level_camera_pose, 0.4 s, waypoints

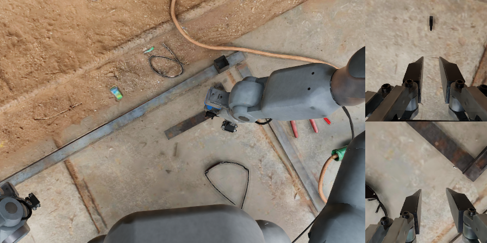R 127 1357 295, -8 100 4, 31 -1 95, 31. L -410 1326 51, -9 99 11, 76 -1 65, 18. Camera 1436, 0 98 21, 100 0 0
R532839324492600504531499595031 L398832263491599511576499565018

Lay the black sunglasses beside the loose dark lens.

R532842297500600500493500600030 L398832263491599511576499565019
